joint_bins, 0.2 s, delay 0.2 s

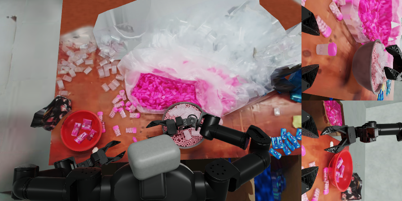R joints -48 -61 91 -112 -42 -16 35, 257 13 198, -13 96 -26, 99 13 -1, 55. L joints -27 82 -105 -106 27 -42 8, 194 173 93, 44 -81 -39, -88 -47 -1, 56. Camera 76 1 1373, 30 -1 -95, -4 -100 0

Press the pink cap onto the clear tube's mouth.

128 128 128 128 128 128 128 155 128 127 128 129 128 128 128 155
